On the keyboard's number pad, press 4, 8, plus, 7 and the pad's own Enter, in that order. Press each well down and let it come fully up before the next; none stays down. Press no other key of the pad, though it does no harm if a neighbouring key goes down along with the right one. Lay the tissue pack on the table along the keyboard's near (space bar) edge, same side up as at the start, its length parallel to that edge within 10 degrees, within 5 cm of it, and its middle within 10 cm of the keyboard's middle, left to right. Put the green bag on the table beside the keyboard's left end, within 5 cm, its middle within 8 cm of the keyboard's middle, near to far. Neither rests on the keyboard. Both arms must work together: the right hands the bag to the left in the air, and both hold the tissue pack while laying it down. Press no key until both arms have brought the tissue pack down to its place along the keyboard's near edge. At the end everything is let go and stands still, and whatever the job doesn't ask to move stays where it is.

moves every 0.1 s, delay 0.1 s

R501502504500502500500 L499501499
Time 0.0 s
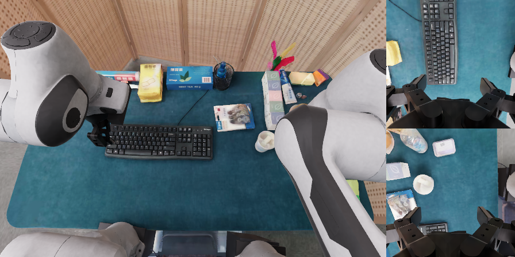C568 R566639292500600499487499401085e551554176 L444639307500600500489500401085e428555189

R503505508500505500500 L499502499
R506511518500510500500 L497505498500500498500
R508515525500514500500 L495506497500499497500
R509517530500516500500 L492509495500499495500
R509517530500517500500 L492510495500499495500
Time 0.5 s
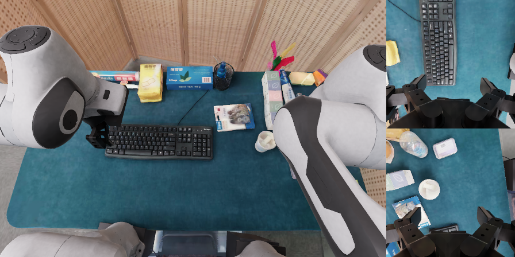C568 R569644301500600499468499405085e551551186 L442641306504600499490500400085e427555189

R510517530500517500500 L491513494500499494500
R509518530500517500500 L490515493500499494500
R509518530500517500500 L489517492500499493500
R509517530500517500500 L488517492501499493500
R510516530500518500500 L488516492501499493500
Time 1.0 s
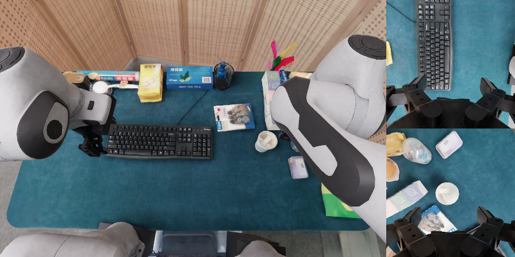C568 R573653314500600499442499418085e553547204 L437648302513599499492500400085e426557186

R510517530500518500500 L488516491500499493500
R509518530500517499500 L489516491500499492500
R509518530500516499500 L489516493500499492500
R510517530500517499500 L488516493500498493500
R511517530500517500500 L488516493500498493500
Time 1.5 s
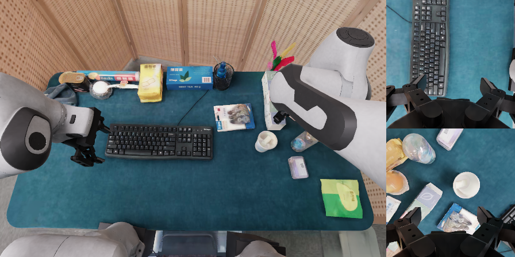C568 R578662329500600500419499441085e558548223 L431656298526596499495500400085e425558185

R511518530500517500500 L488517493500499493500
R510518530500517500500 L488517492500499493500
R511518530500517499500 L488516493500499493500
R511517530500517499500 L488516493500499493500
R510517529500517499500 L490514494500499494500
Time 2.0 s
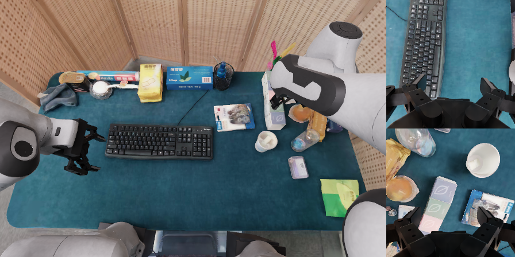C568 R583671343499600500405499470085e563553239 L425664293538592499497500400085e423557186

R508515525500514500500 L492511496500499496500
R506511519500510500500 L496506498
R505508515500508500500 L497505499500500498500
R504507513500508500500 L497504499
R504507511499507500500 L497504499500499498500
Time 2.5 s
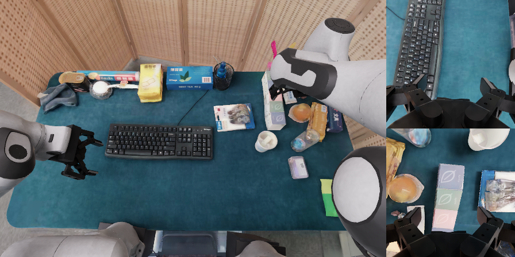C568 R587677354499600500400499491085e567558250 L422668291543590499498500400085e422556189

R503506509499505500500 L497503500
R503504508500504500500 L498503500
R501504506500503500500 L498502500
R502504506500503500500 L498502499
R502504507500504500500 L498502499500500499500
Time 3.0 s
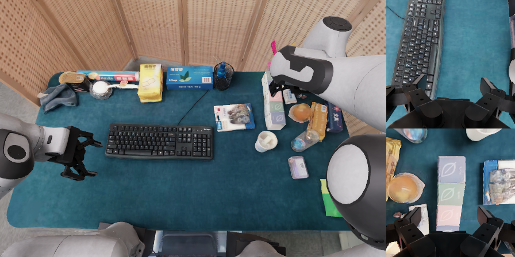C568 R588679357499600500400499499085e567561254 L422669291544590499499500400085e422555190

R502504508500504500500 L498502499
R501504505 L498502500
R500502502
hold
hold
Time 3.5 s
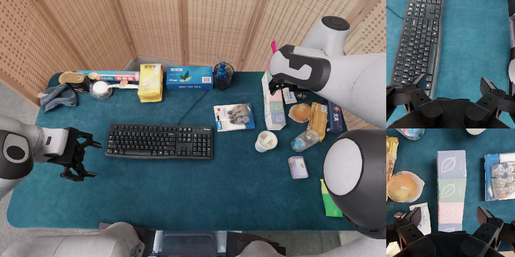C568 R589681360499600500400499503085e568562257 L421670291545589499499500400085e422555191

hold
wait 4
R499512500
R498524499500501500500
R498536500500502499500
R498538501
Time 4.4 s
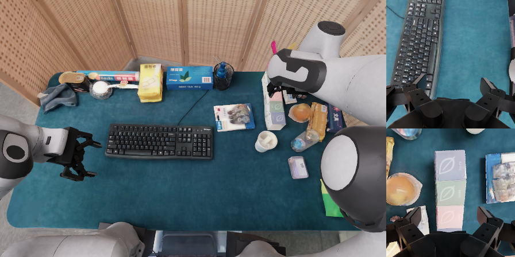C568 R588687359499600499400499505085e568564259 L421670291545589499499500400085e422555191

R499529501501501499500
R500528501
R502531500
R501527501
R500519502
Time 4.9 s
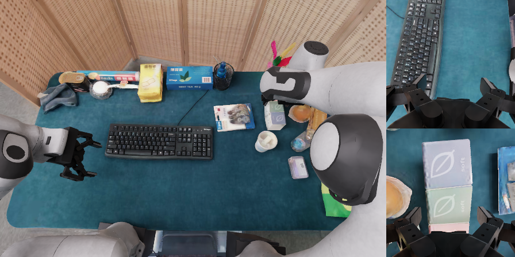C568 R588703359500600500400500506085e569570265 L421670291545589499499500400085e422555191

R500504502500500500460
R501500501500500500460
R501500500500500500460
R500500500500500500460
R500500500500500500460
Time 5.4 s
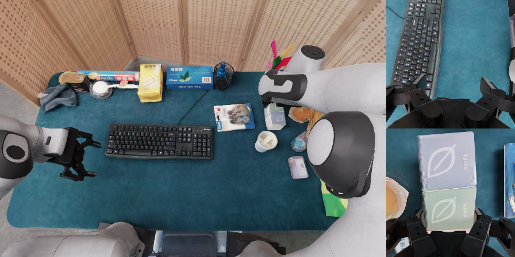C568 R588706359500600500400500506060e570572268 L421670291545589499499500400085e422555191

R500499500500500500460
R500500500500500500460
R500500500500500500460
R500495499500500500460
R500491499500500500460
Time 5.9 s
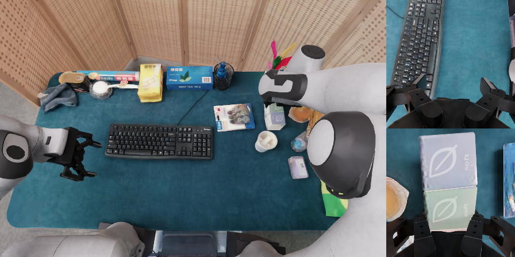C568 R588705359500600500400500506048e569571267 L421670291545589499499500400085e422555191

R499476497
R499466495
R499456492
R499453492
R499456489500499500490
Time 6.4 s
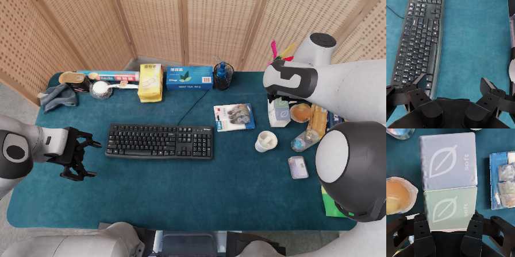C568 R588688357500600500400500507048e567564258 L421670291545589499499500400085e422555191

R499458487
R499471477500497500490
R498481470500495501490
R499491473500496501490
R499493479501497500490
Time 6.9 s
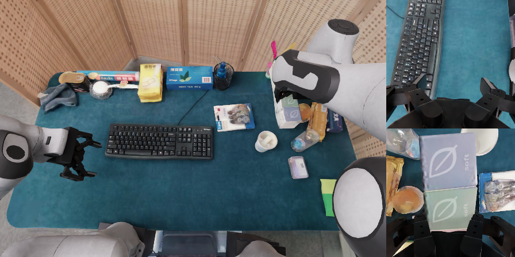C568 R587674347500600499400500502048e564555245 L421670291545589499499500400085e422555191

R499494483501496500490
R499496481501497500490
R500495485501498500490
R500496489
R499498492501498500490
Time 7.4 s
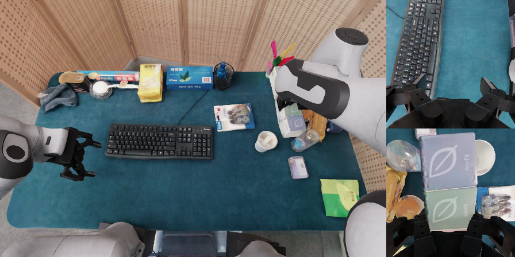C568 R587672338500600499400500497048e563552237 L421670291545589499499500400085e422555191

R500498493
R500498494
R500497493500498500490
R500497493
R500497493
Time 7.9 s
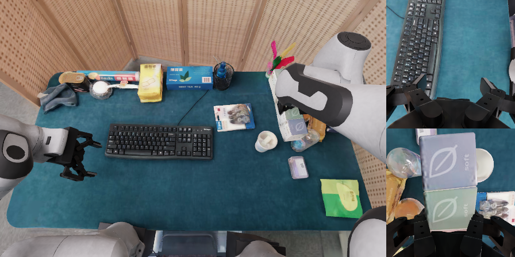C568 R586671334499600499400499495048e562550234 L421670291545589499499500400085e422555191

R501498496
hold
hold
hold
hold
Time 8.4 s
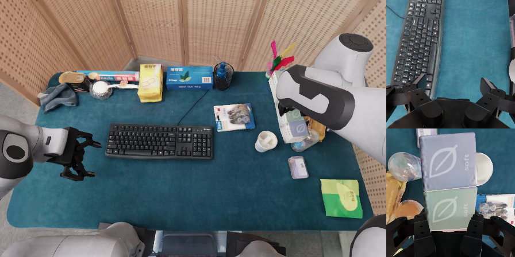C568 R586670333500600499400499495048e561550232 L421670291545589499499500400085e422555191

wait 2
R494501502500498500490e499500500
R477503504500492500490e496500501
R452507507500485500490e491500503
R427510506500479500490e487501504
R411513502501474500490e484501504
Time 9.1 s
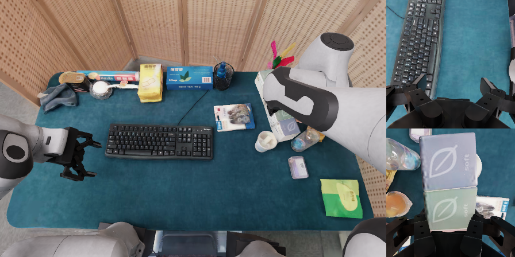C568 R573672335499600499402499478048e559550233 L421670291545589499499500400085e422555191

R402514494501469500490e481501502
R394515484500466500490e479501501
R390516472500465500490e477501500
R392515461500464500490e477501497
R400515450500464500490e478501494
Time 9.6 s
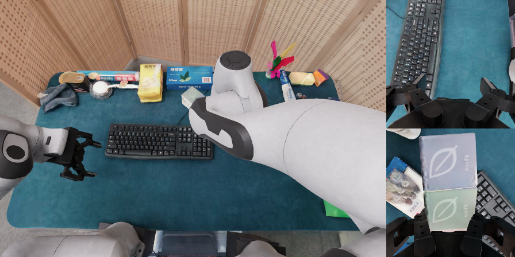C568 R512680324500600500439499421048e547551233 L421670291545589499499500400085e422555191

R409514444500466500490e479501493
R421513442501469500490e481501492
R437512444500472500490e484501492
R453510450500477500490e488501493
R468507463500483500490e491501494
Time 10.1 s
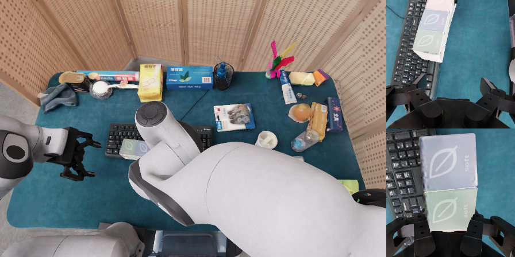C568 R475685297500600499487499401048e539551229 L421670291545589499499500400085e422555191

R483505478500491500490e495500496
R495502493e498500499
hold
R501500502
hold
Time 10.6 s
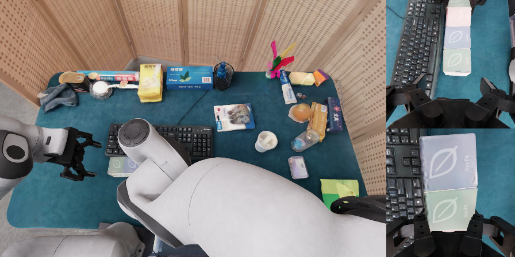C568 R468687289500600499499499400048e536551228 L421670291545589499499500400085e422555191

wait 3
R500505500 L509509498
R500509500 L517517496500499499500
R500511501 L523527495
R500509501 L521530496
R500506501 L516524498
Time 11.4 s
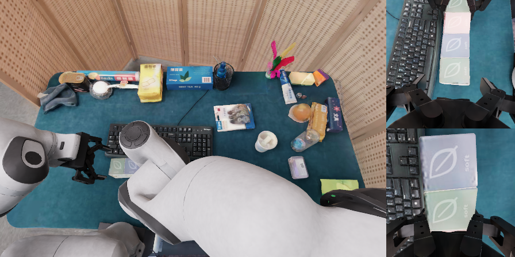C568 R468690289500600499499499400048e535552230 L428677289546589499500499400085e421554194

R500503500 L515525500
L515527501e550480559
L510522500e561484551
L508516500e550492535
L508513499e529496525
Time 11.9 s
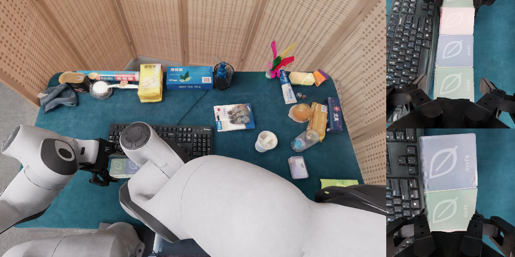C568 R468691289500600499499499400048e534552230 L434688289546589499500499400085e429548211

L506509499500500500460
L500501501501500501460
L499497501501500500460
L499498498500500500460
L499499499500500500460
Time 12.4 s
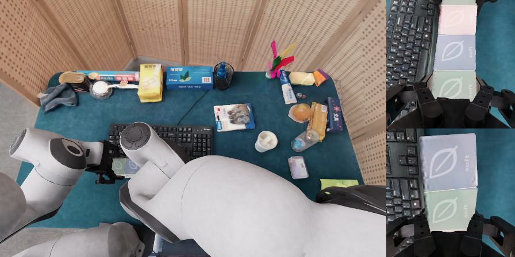C568 R468691289500600499499499400048e534552230 L435691289546589500500500400059e436547216

L499498500500500500460
L500499499500500500460
L500498499500500500460
R500508500 L500507499500500500460
R500517500 L500516499500500500460
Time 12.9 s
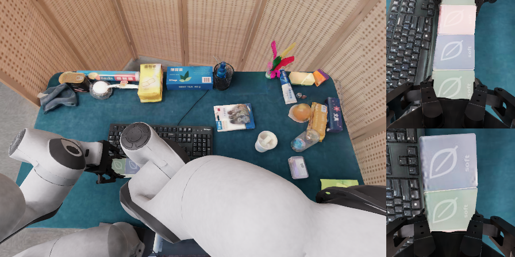C568 R468691289500600499499499400048e533553231 L435691289546589500500500400049e436547217

R500524500 L499522500
R499522501 L499520501
R500516502 L500514501
R500509502 L500508501
R500508502 L500506501
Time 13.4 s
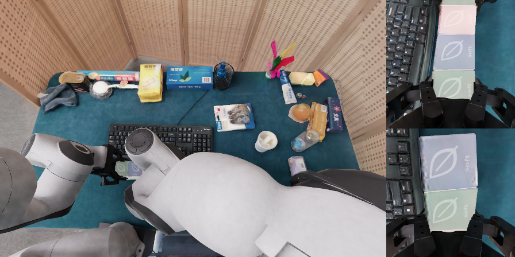C568 R468700289500600499499499400048e529555235 L435700289546589500500499400050e432547230

R500508502 L500506501
R500510501 L500508501
R500510501 L500508501
R500506501 L500504501
R500506501 L500504501
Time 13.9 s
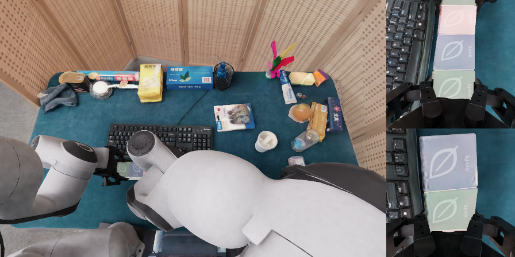C568 R468704289500600499499499400048e527557237 L435703289546589500500499400050e431547236

R500507501 L500505501
R500507501 L500505501
R500504501 L500502501
hold
hold
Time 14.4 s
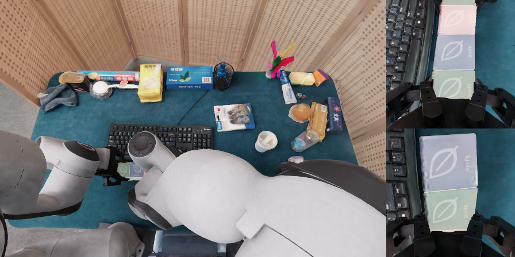C568 R468705289500600499499499400048e526558238 L435705289546589500500500400050e430548239

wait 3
R500501501500500500537 L500499500500500500534
R500500501500500500537 L500499500500500500534
R500500500500500500537 L500498500500500500534
R500499500500500500529 L499498500500500500528
R501496500500500500521 L499497499500500500519
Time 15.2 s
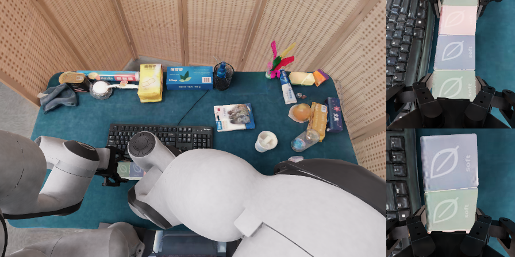C568 R468706289500600499499499400068e526558238 L435705289546589500500500400069e430548238

R501493500500500500513 L498496498500500500511
R501479500500500500505 L494487498
R501467499 L489479498
R504462508 L483468499
R508467516 L481463498
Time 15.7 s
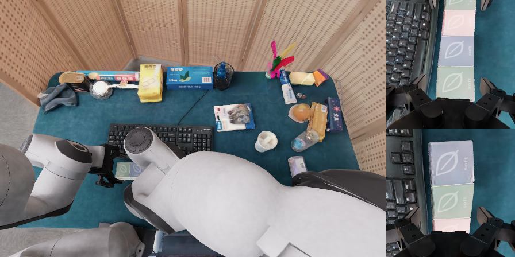C568 R468694290500600500499500400085e531555234 L431697290546589501500501400084e432547228

R518486524500500500460 L482465503
R525499523500500500460 L486471507
R526506518500500500460 L489479510
R526505519500501501460 L491484508
R527504519500501501460 L493487505
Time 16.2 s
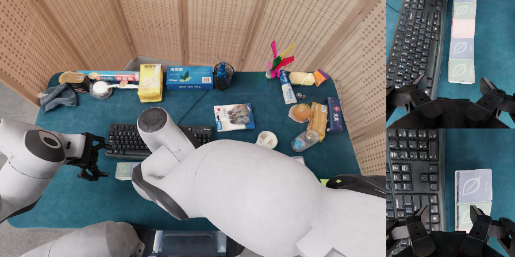C568 R478692300501600500498500400060e535553234 L425684294546589501500501400084e436547215

R529505519500500501460 L495490504
R528505518500500500460 L496494501
R527505519500501500462 L498498499
R526504518500501501471 L499501497
R516502512500500501479 L499501498
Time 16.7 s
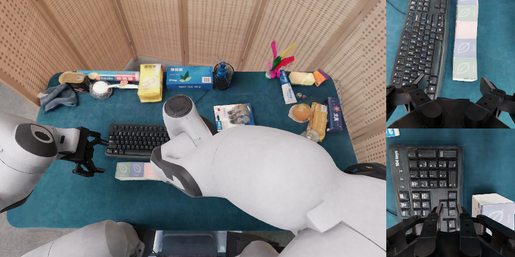C568 R493695310501600500496500400016e537554237 L423680296546589501500501400084e437547214

R511504507499500501488 L499500498
R510505507 L499500498
R514507510 L499500498
R512505509 L499500498
R506503505 L499500498
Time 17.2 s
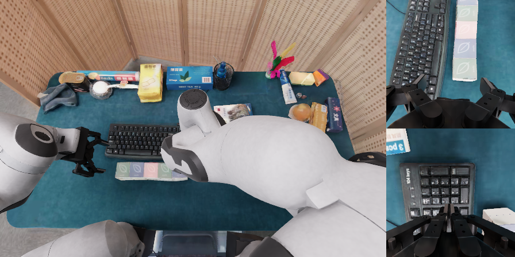C568 R500697315500600499496499400001e538555240 L423680296546589501500501400084e437548214

R505502503
R503504503 Le505500502
R501506501 Le505500503
R500507501
R500507501
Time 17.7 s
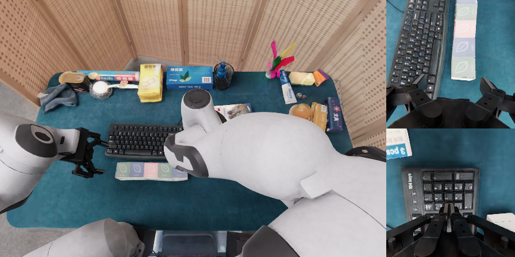C568 R502700317500600499496499400001e537556242 L423680295545589500500500400084e438548215

R500504501
hold
hold
hold
hold
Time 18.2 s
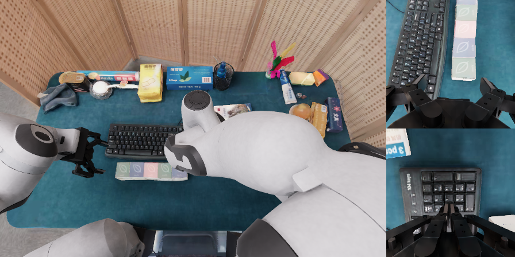C568 R502701317500600499496499400001e536557244 L423680295546589500500500400084e438548215

R498503500
R496507500
R496508500
R498508501
R499506501
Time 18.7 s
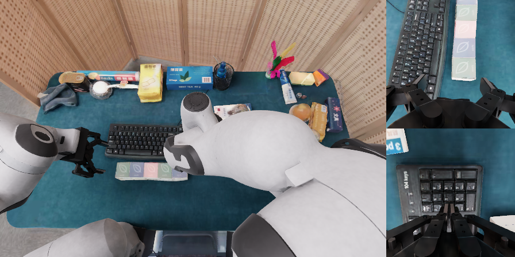C568 R501704317500600499496499400001e535558245 L423680295546589500500500400084e438548215

R500507500
R500508500
R500508500
R499507501
R499504501
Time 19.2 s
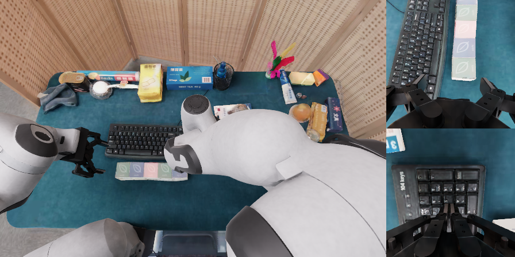C568 R501707317500600499496499400001e534559247 L423680295546589500500500400084e438548215

R499502501
R499502501
R499502501
R499502501
R499502501
R499502501
R499502501
R499502501
R499502501
R499502501
R499502501
R499502501
R499494501 L501500500499499500490
R499486501 L501499501498499499490
R510486509 L502498502497498498493
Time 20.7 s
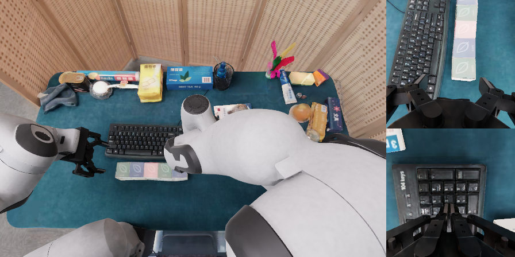C568 R501706317500600499496499400001e534559247 L423680295546589500501500400078e438548215

R521492517 L502496502495497498500
R519505514 L503495502493495497500
R505511505 L504494503492494496500
R494512497 L504493504491493495500
R498510500 L504492504490493495500
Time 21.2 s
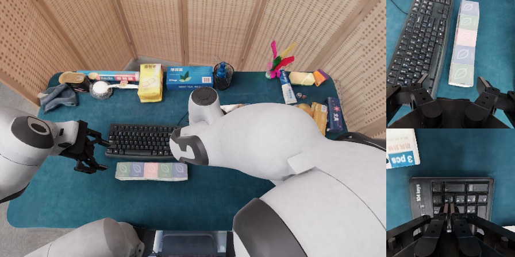C568 R506705321500600499496499400001e536559248 L425678296552586495509489401074e436547219

R502506502 L505491504490493495500
R501503501 L505491504489492495500
R501494501 L505492504489492495500
R501486501 L505492505489493494500
R515486497 L505492505491493495500
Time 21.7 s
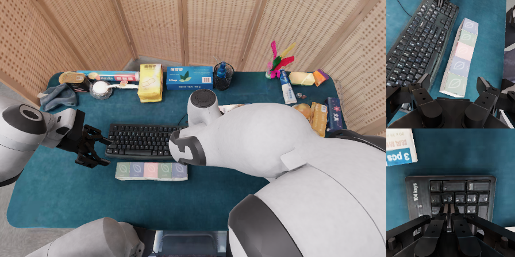C568 R506706321499600499496499400001e536559249 L428674298561578487520469407074e433547226

R530493492 L504493504492494495500
R535502491 L503494502493495497500
R517506496 L504494503492494496500
R500508499 L504493505490492495500
R496510500 L505491504489492494500
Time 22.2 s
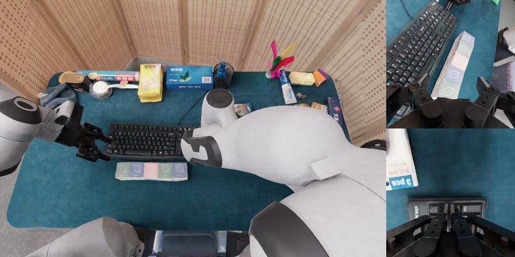C568 R516704319500600499496499400001e540557246 L431670301570569483528451417074e430547232

R500511501 L504491504489493494500
R501506501 L506491505490492495500
R500503500 L506491505490492495500
R498494501 L505491504490492495500
R496486501 L504491504489492494500
